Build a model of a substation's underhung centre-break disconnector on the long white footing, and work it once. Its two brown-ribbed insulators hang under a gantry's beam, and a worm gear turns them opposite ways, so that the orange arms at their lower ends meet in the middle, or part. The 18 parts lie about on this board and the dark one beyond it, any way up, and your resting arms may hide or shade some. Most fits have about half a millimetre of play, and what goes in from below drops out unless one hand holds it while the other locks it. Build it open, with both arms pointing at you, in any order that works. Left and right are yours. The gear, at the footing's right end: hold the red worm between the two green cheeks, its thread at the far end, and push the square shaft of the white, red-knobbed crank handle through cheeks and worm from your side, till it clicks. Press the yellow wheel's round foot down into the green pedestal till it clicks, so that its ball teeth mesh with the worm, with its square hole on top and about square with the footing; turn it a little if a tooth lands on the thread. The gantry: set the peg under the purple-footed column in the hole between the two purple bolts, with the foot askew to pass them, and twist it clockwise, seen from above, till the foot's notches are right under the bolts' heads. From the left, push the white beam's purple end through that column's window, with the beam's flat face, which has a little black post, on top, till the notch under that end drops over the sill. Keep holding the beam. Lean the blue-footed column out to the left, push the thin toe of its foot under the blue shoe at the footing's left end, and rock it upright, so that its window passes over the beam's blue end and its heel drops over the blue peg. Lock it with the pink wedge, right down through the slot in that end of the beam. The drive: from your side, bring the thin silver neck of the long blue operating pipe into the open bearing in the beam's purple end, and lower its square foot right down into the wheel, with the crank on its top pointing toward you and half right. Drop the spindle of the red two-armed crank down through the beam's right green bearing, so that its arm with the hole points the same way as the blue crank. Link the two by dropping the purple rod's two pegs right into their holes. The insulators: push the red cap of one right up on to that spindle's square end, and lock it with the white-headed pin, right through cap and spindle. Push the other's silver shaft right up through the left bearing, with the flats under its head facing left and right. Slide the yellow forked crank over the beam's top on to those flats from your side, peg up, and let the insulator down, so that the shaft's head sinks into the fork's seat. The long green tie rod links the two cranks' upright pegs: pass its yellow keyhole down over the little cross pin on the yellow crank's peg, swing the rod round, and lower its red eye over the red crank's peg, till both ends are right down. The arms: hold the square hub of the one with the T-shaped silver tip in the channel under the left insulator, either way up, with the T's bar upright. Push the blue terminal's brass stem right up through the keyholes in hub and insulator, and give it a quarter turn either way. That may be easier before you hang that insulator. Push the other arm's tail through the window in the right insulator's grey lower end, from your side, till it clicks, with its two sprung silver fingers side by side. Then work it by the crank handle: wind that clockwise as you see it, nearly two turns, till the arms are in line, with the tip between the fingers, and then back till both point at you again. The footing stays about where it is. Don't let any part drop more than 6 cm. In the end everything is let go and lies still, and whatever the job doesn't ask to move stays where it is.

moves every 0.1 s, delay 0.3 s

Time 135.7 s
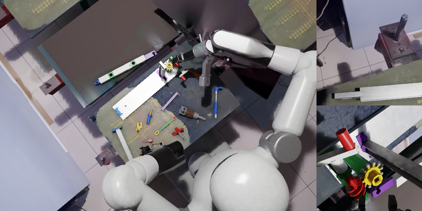C586 R522798324444582492421444477029e632731301 L482828214450585483466499594016e478706209

L500506498
L500507498
L500507498
L500506499
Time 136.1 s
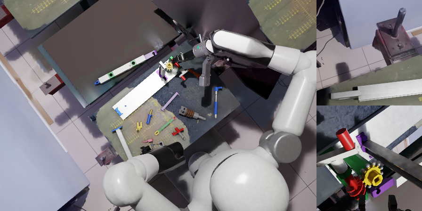C586 R522798324444582492421444477029e632731301 L482831214449585484467499594016e478709210

L500504498
L500501498
hold
hold
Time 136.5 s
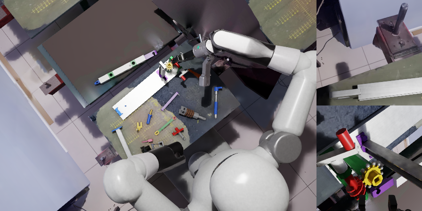C586 R522798324444582492421444477029e632731301 L482833214449585483467499594016e478711212

hold
L500500499499501500514
L500500499499501500508
L500500500500500500506
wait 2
